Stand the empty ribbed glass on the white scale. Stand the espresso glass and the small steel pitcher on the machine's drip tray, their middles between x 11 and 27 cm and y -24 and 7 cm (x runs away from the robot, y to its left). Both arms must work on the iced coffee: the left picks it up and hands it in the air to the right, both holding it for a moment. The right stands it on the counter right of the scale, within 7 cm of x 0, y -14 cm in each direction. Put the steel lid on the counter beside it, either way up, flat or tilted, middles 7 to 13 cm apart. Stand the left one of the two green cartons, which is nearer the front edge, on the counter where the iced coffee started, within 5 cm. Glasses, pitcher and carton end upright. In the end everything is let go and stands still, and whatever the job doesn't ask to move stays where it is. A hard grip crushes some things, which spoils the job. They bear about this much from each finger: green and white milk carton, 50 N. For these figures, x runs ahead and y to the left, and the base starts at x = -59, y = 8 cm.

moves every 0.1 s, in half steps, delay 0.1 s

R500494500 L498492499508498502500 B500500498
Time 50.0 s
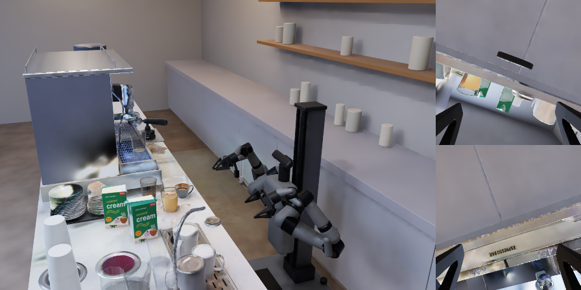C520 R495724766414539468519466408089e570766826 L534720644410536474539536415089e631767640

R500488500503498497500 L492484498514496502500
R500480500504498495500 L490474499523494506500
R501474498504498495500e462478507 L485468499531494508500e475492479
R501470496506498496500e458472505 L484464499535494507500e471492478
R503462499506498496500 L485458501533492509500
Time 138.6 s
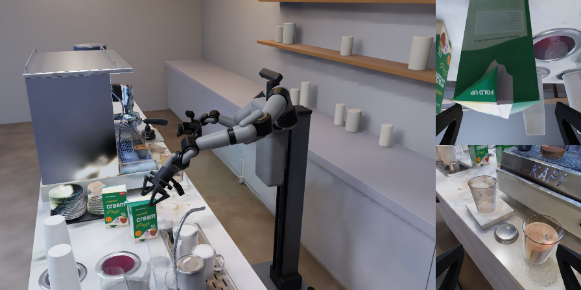C520 R455675763463527411408500538089e560679792 L430680583442575469546499411089e539613615

L481528507
L482524498
L487516500
L497512510503502499492
L500504506503502499492
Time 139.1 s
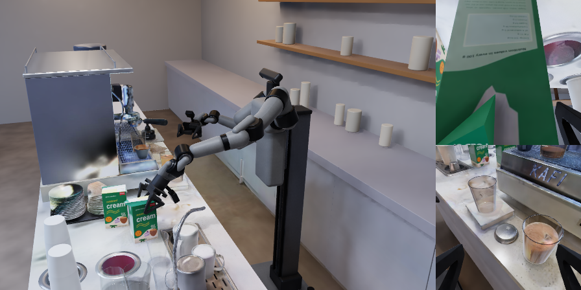C520 R455675763463527411408500538089e560679792 L427685582442575470545499411086e533617618

L499498504501500498485
L500498506501500498485
L500500506501500498485
L503500499500500500485
L503500499500500500486
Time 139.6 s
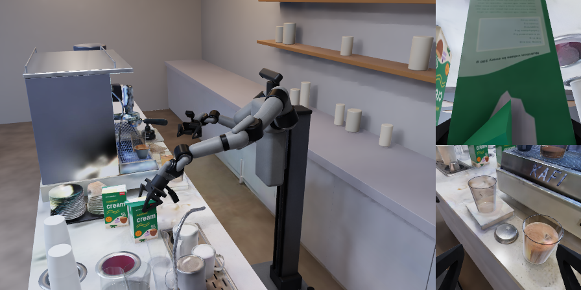C520 R455675763463527411408500538089e560679792 L426685583441576471544500410061e532618618

L499498502500500500489
L499498502500500500490
L499498502500500500492
L500498500500500500492
L501486503
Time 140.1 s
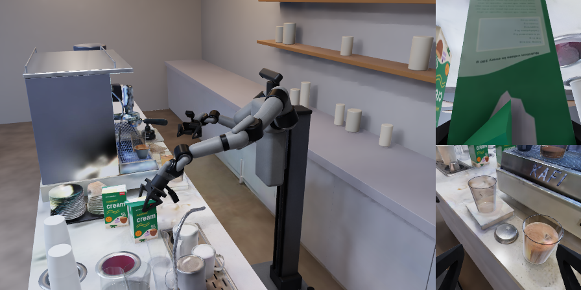C520 R455675763463527411408500538089e560679792 L426685583442576471544499410060e533617618

L501476504
L502468513502502501490
L502458520499504502490
L496462511
L494470498
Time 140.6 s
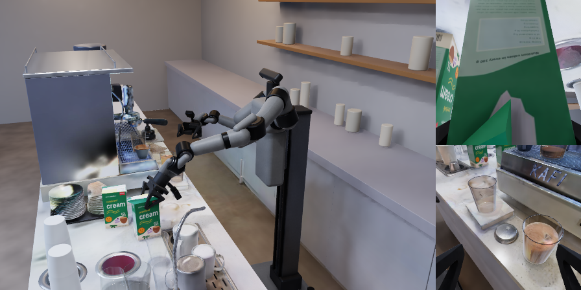C520 R455675763463527411408500538089e560679792 L427683588442577473541499409060e534616617

L495480494
L496482492
L496482492
L495482496
L495484496
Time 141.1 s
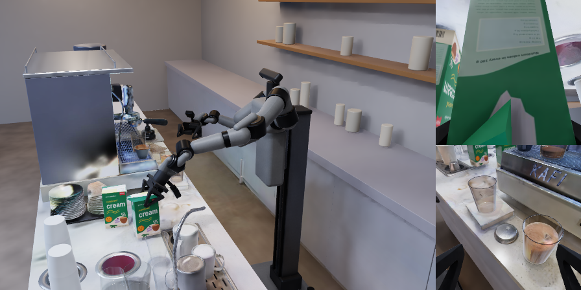C520 R455675763463527411408500538089e560679792 L427682588442577473542499409060e535615617

L497486497
L499492497
L498494499
L498496499
L497496501
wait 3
L503488518500502500490
L507480536500504500490
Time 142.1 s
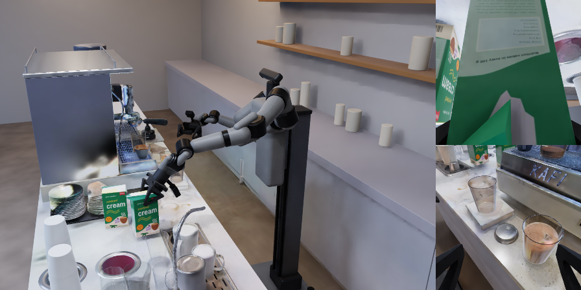C520 R455675763463527411408500538089e560679792 L427680588442576472542499409060e536613617

L511476556500508500490
L514478561500510500490
L515484551498508499490
L520488550498504499490
L524492556498504499490
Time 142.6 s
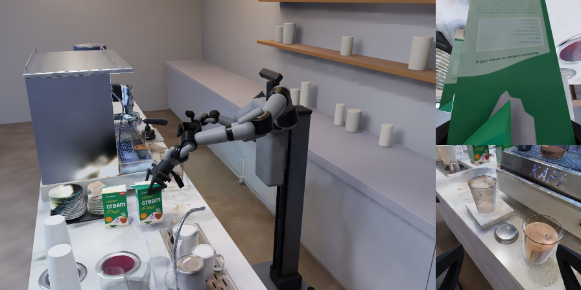C520 R455675763463527411408500538089e560679792 L430676603439576476536500407060e542609614

L525494560
L528498557
L532502556e527496488
L534506557e525500487
L535514555
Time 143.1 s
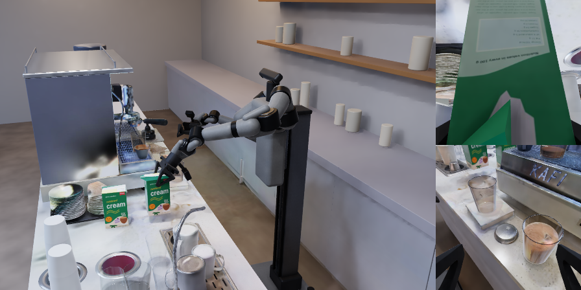C520 R455675763463527411408500538089e560679792 L437675620439576477534499406060e548606612

L539520555501496498490
L537520554
L521510532
L516510522500498500490
L518516523498494499490
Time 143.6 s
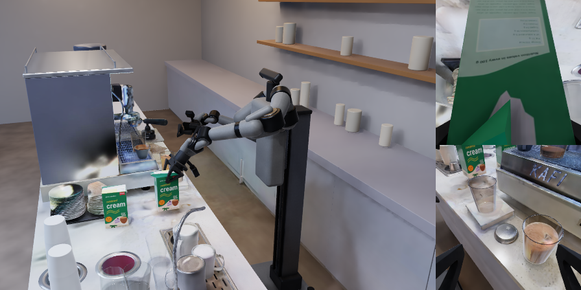C520 R455675763463527411408500538089e560679792 L443678631439575476536500407060e550607611

L524522531
L521522528
L514516521501498498490
L508512513
L507514511
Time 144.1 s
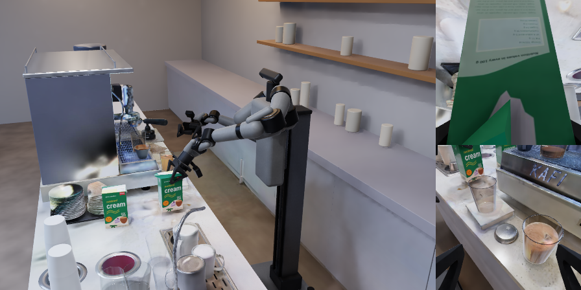C520 R455675763463527411408500538089e560679792 L446681635440576474539499408060e551607611

L509518511
L511522512
L509520511
L505518510
L506514508
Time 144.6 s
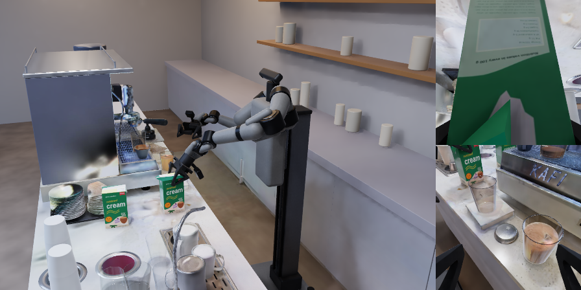C520 R455675763463527411408500538089e560679792 L447684637441576474540500408060e550609611

L506510506
L505508504
L505508504
L505508504
L505506504
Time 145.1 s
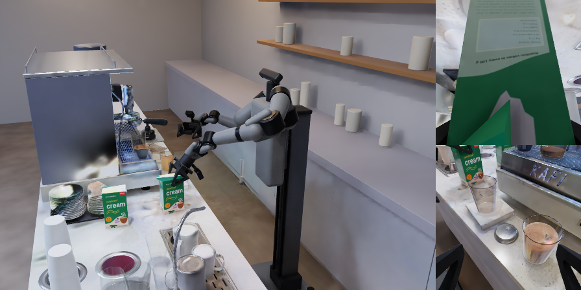C520 R455675763463527411408500538089e560679792 L448685637440576474539500408060e550609611

L503504503
hold
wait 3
L499498502500498500531
L499496502500498500531
L502498501500500500522
